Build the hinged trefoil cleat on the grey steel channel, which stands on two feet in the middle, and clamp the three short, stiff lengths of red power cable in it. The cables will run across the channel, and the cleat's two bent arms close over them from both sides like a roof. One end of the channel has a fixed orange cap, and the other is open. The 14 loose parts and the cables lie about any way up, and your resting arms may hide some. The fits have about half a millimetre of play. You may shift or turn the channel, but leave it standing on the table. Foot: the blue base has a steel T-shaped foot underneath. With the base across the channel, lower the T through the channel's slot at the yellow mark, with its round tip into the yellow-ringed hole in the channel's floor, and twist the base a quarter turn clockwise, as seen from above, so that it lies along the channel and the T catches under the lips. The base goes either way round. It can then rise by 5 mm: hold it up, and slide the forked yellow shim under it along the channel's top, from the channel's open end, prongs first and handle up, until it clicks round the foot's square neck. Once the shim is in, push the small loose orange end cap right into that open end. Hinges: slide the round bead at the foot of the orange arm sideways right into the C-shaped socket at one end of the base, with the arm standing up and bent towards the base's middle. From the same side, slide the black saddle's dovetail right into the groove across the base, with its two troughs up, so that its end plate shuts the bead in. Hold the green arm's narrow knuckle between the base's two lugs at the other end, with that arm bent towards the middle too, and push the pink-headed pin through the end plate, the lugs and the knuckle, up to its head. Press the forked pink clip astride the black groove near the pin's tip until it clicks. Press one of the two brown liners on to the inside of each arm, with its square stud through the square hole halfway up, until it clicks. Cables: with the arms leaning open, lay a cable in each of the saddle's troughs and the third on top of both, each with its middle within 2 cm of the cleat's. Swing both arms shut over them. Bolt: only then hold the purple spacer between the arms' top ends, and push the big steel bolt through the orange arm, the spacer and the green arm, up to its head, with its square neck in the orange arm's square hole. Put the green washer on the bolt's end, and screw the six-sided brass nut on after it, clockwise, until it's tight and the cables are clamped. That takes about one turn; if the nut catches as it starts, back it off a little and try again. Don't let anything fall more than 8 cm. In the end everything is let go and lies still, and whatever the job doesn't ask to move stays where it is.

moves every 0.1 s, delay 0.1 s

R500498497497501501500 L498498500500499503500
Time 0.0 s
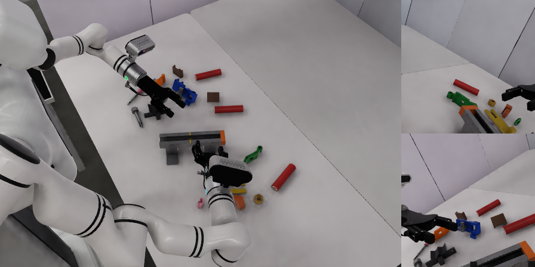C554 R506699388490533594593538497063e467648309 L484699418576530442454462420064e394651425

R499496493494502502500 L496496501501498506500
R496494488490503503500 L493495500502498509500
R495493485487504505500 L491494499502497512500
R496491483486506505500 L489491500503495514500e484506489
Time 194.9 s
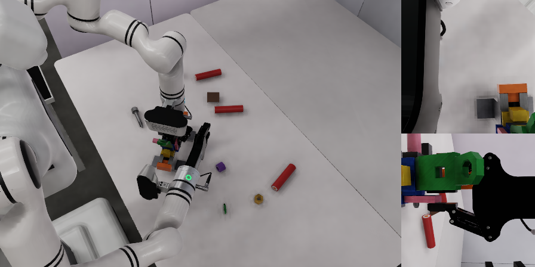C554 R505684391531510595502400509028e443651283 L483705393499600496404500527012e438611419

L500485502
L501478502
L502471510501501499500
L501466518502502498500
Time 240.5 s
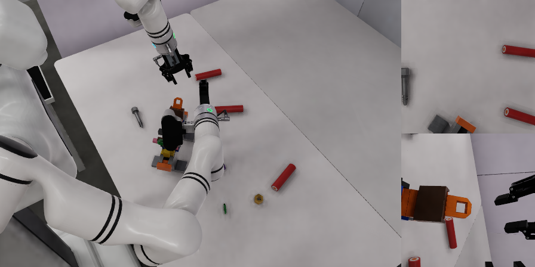C554 R503679424497535593499407535028e485633300 L487681434522596517589473538037e426593449

L502503517498484492500e489510511
L502504517498484492500e489512510
L500505517498484492500
L501506516497484492500
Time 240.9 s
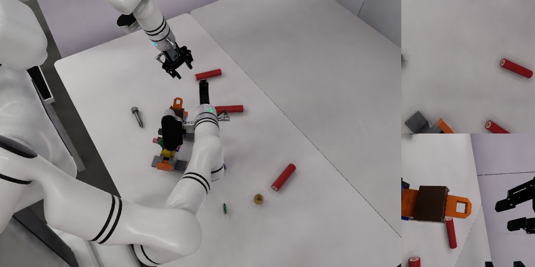C554 R503679424497535593499407535028e485633300 L489682441530593521572464559037e422596453

L502506516496484492500
L502507516496484491500
L502508516497485491500
L502509515496485491500
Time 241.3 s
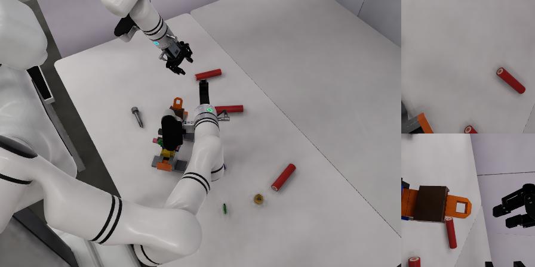C554 R503679424497535593499407535028e485633300 L490684449537590525550459577037e417600457

L502510515495485491500
L501512514495485491500
L501513513495485491500
L502514512494486491500
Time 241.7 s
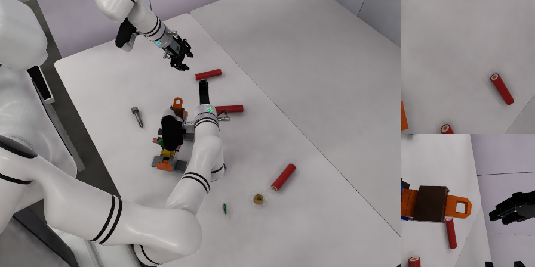C554 R503679424497535593499407535028e485633300 L492688457544585529520459589037e411607459

L502515513494486490500
L501516515494485490500
L501518514493486490500
L501519514493486490500
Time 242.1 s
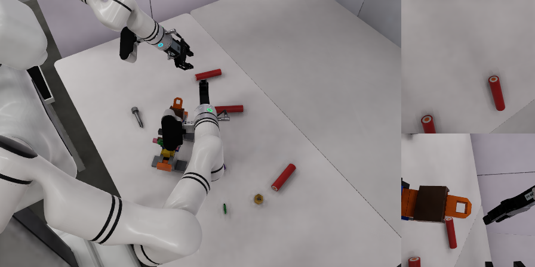C554 R503679424497535593499407535028e485633300 L494693464551580532494466594037e406615460

L500521514493486490500
L502523513492487489500
L501525513492487489500
L500526512492488491500
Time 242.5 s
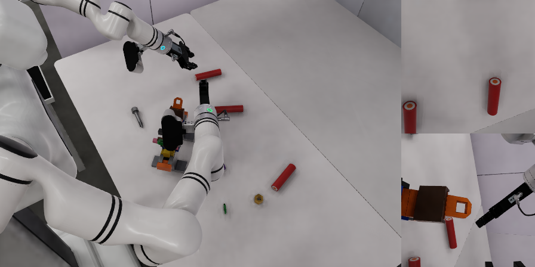C554 R503679424497535593499407535028e485633300 L496701471557574535470479593037e400624458

L500524508493491493500
L501520506495492494500
L500513501497496497500
L500511498497498498500
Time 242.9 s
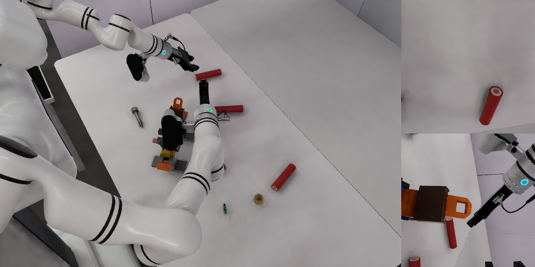C554 R503679424497535593499407535028e485633300 L496708475559572537459488590037e397631454

L501510500497497497500
L500511500498497498500
L500510499
L501509499498499499500
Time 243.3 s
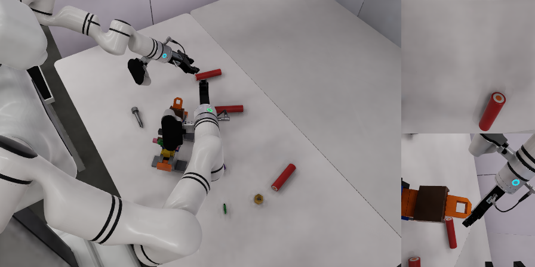C554 R503679424497535593499407535028e485633300 L496711476560571537455491589037e397633452

L500508500498498498500
L500508500498498498500
L500508498e502499500
L500504498e503497501
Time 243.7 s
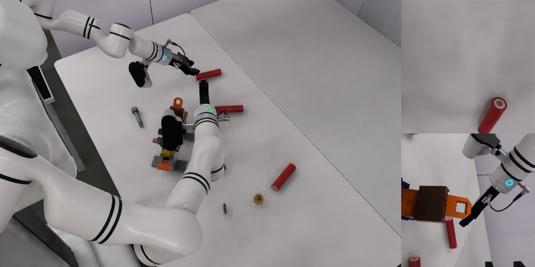C554 R503679424497535593499407535028e485633300 L496714477561570537453494588037e397635451

L502499499
hold
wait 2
L504508502500500499500
L508516505500501498500
